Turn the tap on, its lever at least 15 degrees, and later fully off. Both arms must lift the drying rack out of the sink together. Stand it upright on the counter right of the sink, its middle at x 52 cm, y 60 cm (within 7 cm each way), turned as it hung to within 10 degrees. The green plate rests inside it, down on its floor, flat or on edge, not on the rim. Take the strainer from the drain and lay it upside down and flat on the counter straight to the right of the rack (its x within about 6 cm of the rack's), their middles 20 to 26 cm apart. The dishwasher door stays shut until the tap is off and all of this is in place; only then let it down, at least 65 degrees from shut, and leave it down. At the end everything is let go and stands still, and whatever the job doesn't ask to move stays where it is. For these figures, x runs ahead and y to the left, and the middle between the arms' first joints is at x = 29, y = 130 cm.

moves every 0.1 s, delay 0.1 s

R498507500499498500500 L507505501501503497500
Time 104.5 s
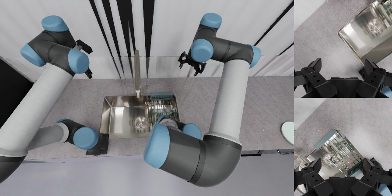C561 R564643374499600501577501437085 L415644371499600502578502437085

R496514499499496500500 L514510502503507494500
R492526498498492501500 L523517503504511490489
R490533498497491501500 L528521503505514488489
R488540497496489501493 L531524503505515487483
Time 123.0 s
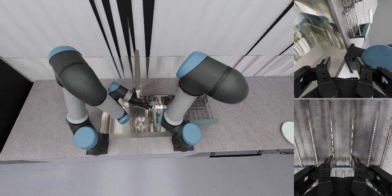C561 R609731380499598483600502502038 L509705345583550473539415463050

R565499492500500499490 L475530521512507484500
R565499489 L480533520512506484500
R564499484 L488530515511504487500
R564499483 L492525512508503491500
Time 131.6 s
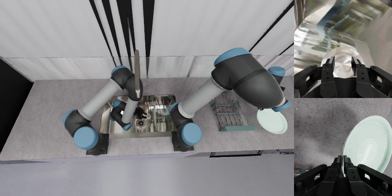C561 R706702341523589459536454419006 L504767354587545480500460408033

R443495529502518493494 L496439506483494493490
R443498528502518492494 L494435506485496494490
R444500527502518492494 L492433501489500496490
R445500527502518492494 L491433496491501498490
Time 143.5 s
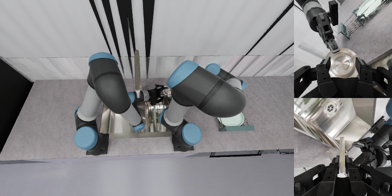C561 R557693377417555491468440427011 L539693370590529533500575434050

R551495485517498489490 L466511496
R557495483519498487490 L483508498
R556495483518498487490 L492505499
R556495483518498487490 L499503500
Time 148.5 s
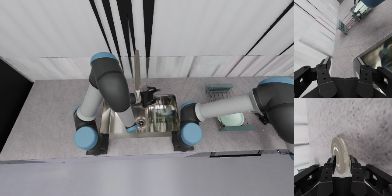C561 R724728345485564576512577437028 L528697368590529533500575434050

R504491475496500499500
R506484471497500499500
R508472466497500499500
R508466464497500499500
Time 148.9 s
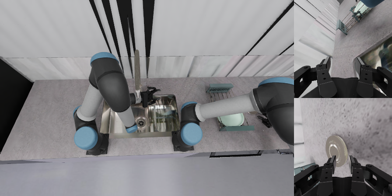C561 R726726337485568572513573433028 L528697368590529533500575434050

R507467470497500498500
R506474476
R503484488
R502491493
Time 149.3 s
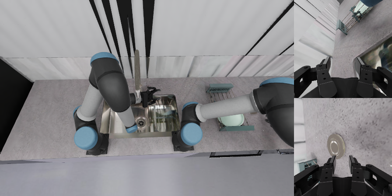C561 R728717327486570570513571431028 L528697368590529533500575434050

R501496499
R501496499
R501496499
R501497499
R501498499
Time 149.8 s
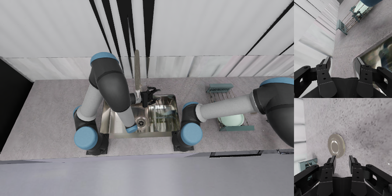C561 R728715326486570570514571431028 L528697368590529533500575434050

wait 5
R494501488499504503500
R488503477498508506500
R479505461497514510494
R475507454497516512494
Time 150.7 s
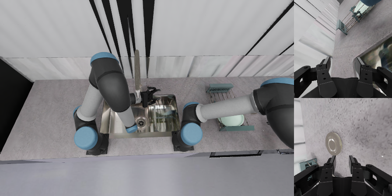C561 R726715321487571569506570429027 L528697368590529533500575434050

R471508448497518514491
R471508448497518514500
R471508449497518513493
R471508449497518513500
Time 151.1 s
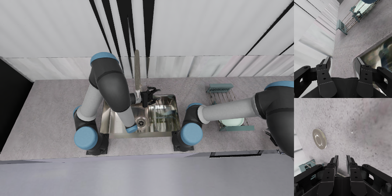C561 R716718302491572569479566428018 L528697368590529533500575434050

R471509449497518513492
R471509449497518514500
R471509450497518514492
R471509450497518514500
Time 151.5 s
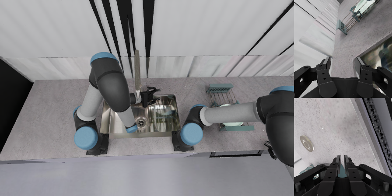C561 R706720282495574567453557433009 L528697368590529533500575434050

R469513455497518514494
R468517459497518513500
R466524469497518513495
R465528475497518513500
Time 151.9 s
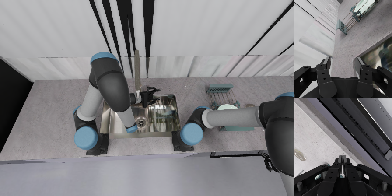C561 R696725265497576564430544444003 L528697368590529533500575434050

R462536486497518514500
R461541492497518514500
R459548502497518514500
R458551507498518513500
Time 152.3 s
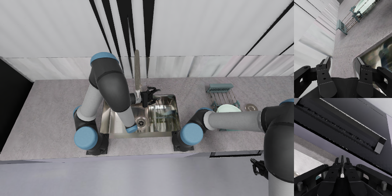C561 R682738259499579561413529461002 L528697368590529533500575434050

R457553511498518513499
R457553511498517513499
R458553512498517513499
R458553512498517513499
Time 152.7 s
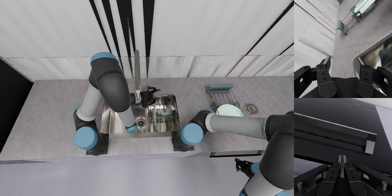C561 R668756261500582558403513481002 L528697368590529533500575434050

R466543510498514511499
R472534509499510508499
R485518506500505504499
R492509505501502502499
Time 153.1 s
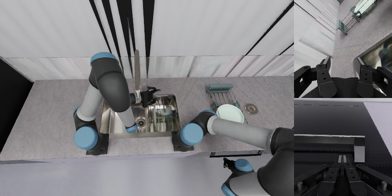C561 R657770264499583555400501496002 L528697368590529533500575434050

R498502504
R498501504
R498501503
R498502503
R499501503
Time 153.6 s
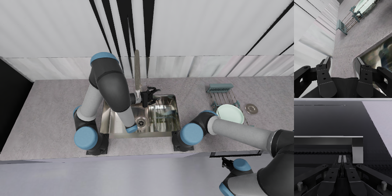C561 R656771264499583556400501497002 L528697368590529533500575434050

R499501502
hold
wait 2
R501510509
R501521518
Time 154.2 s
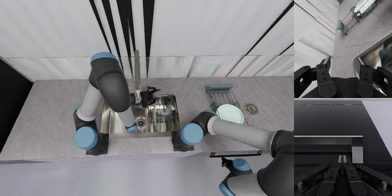C561 R655772265499583556400500497002 L528697368590529533500575434050

R501527522
R500525519
R500520513
R500517509
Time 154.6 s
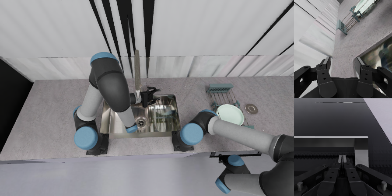C561 R656780271499583556400500497002 L528697368590529533500575434050

R500513504
R500512502
R501510500
R501509500
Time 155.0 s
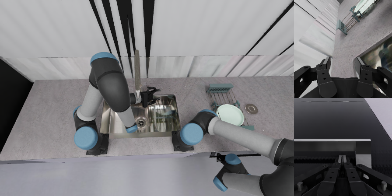C561 R655786273498583556400500497002 L528697368590529533500575434050

R502505499
R501503499
R502501496
R501502493
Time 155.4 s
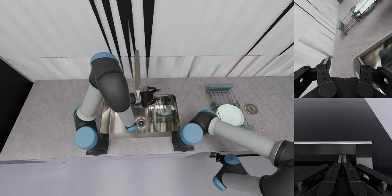C561 R655787273498583556400500497002 L528697368590529533500575434050

R501503489
R501504487
R501504485
R501504485
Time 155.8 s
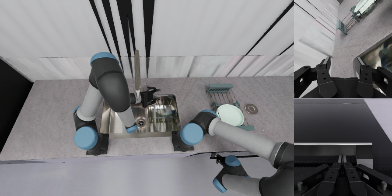C561 R655788270499583556400500497002 L528697368590529533500575434050

R501503487
R501502489
R501501492
R500500493
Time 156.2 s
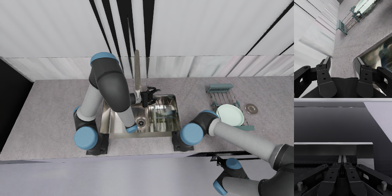C561 R656789266499583556400500497002 L528697368590529533500575434050

R500497493
R500493491
R502488491
R502485492
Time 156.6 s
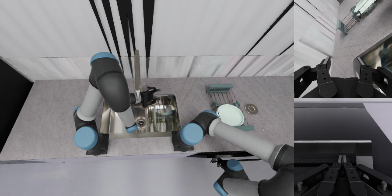C561 R655788264498583556400500497002 L528697368590529533500575434050

R502483493
R501482493
R501484494
R501487495
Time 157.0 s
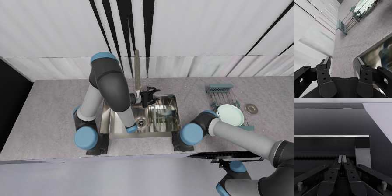C561 R656782262498583556400500497002 L528697368590529533500575434050

R501491497
R500493498
R500494499
R500494499
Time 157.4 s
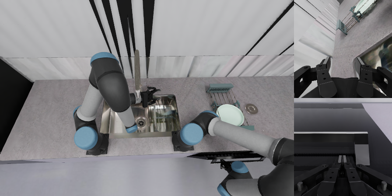C561 R656779261498583556400500497002 L528697368590529533500575434050

R500494498
R500494498
R501491497
R501488496
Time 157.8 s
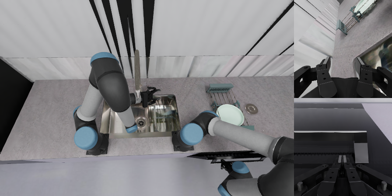C561 R656778261498583556400500497002 L528697368590529533500575434050

R501484493
R501483491
R501483488
R501484487
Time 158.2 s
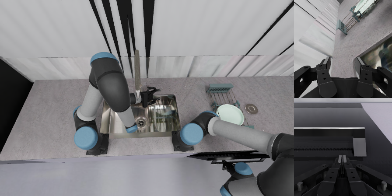C561 R656772259498583556400500497002 L528697368590529533500575434050

R501486485
R502488486
R502493490
R502497494
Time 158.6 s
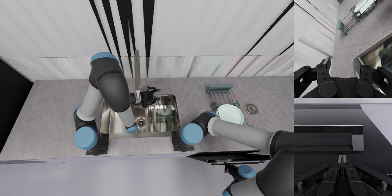C561 R656768255498583556400500497002 L528697368590529533500575434050

R501499497
R501499497
R501499498
R501499498
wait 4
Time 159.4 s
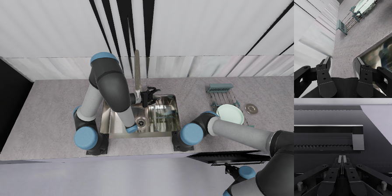C561 R656767254498583556400500497002 L528697368590529533500575434050

R500500495
R500501490
R500503482
R500505479
R500507474
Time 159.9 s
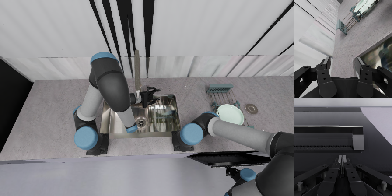C561 R656767251499583556400500497002 L528697368590529533500575434050

R500509471
R500511465
R499513462
R499516459
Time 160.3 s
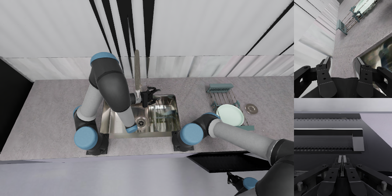C561 R657770237499583555400501497002 L528697368590529533500575434050

R499518458
R499520458
R499522459
R499524461
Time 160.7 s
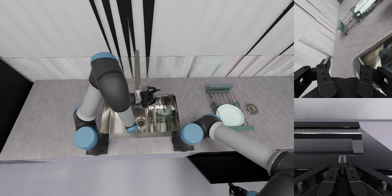C561 R657776221499583555400501497002 L528697368590529533500575434050

R499525461
R499527463
R499528463501501500499
R499531464501502498499
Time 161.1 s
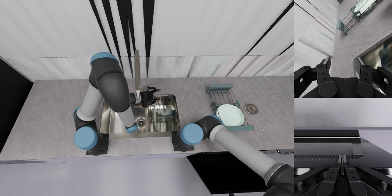C561 R658785204499584555400501498002 L528697368590529533500575434050

R500532464502503496499
R500534465502503496499
R500535467502503496499
R500536468501503496499
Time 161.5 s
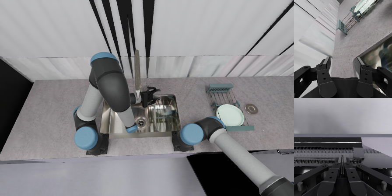C561 R658796189505583555400505501002 L528697368590529533500575434050

R500537469502503495499
R500538471502503496499
R500539472502503496499
R500540473501503496499
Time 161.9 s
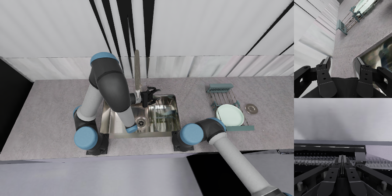C561 R658809176512583555401511505002 L528697368590529533500575434050

R500542474501503495499
R500543476502503495499
R500543477502503496499
R500544479502503496499
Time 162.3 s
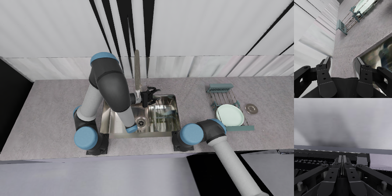C561 R659824164519582554402517509002 L528697368590529533500575434050

R500544479501503496499
R500545481502503495499
R500500500500500500499
R500500500500500500499
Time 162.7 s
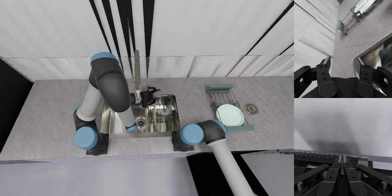C561 R659834156523582552403521511001 L528697368590529533500575434050

R501497507
R501493509
R500494508
R500497504
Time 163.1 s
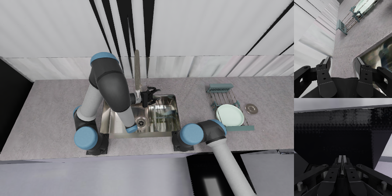C561 R659832157524582553403521511001 L528697368590529533500575434050

R501500502
hold
hold
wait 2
R498491494500500500540
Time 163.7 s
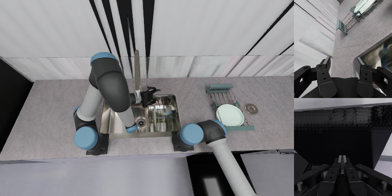C561 R659832158524582553403521511001 L528697368590529533500575434050

R495482487500500500540
R490466491500500500540
R487456498500500500540
R485447507500500500532
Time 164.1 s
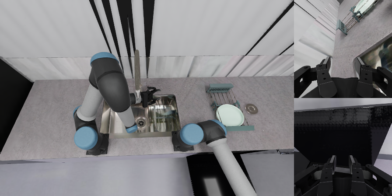C561 R657824156524581553403521511033 L528697368590529533500575434050

R485446509499500500521
R485447511499500500509
R485448510
R488459508
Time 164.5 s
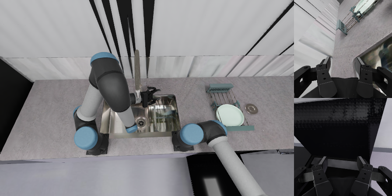C561 R652804159524582553403521511060 L528697368590529533500575434050

R490469507
R494485503
R496494501
hold
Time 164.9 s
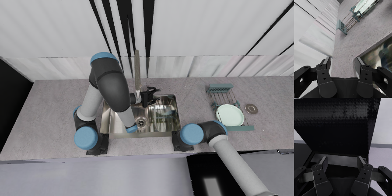C561 R649794162524582553403521511060 L528697368590529533500575434050

hold
hold
hold
hold
hold
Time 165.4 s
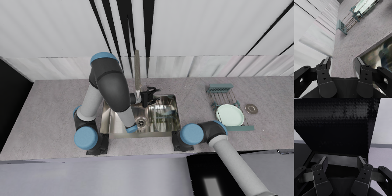C561 R649794161524582553403521511060 L528697368590529533500575434050

hold
hold
hold
hold
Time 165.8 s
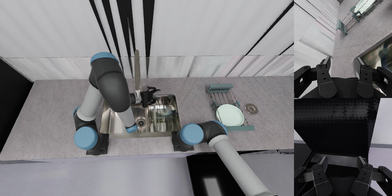C561 R649794161524582553403521511060 L528697368590529533500575434050

hold
hold
hold
hold
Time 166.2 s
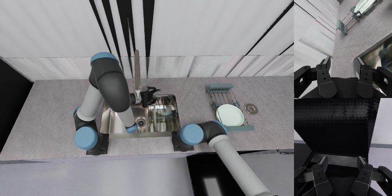C561 R649794161524582553403521511060 L528697368590529533500575434050

hold
hold
hold
hold
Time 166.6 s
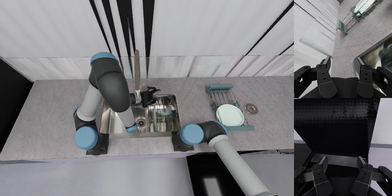C561 R649794161524582553403521511060 L528697368590529533500575434050

done
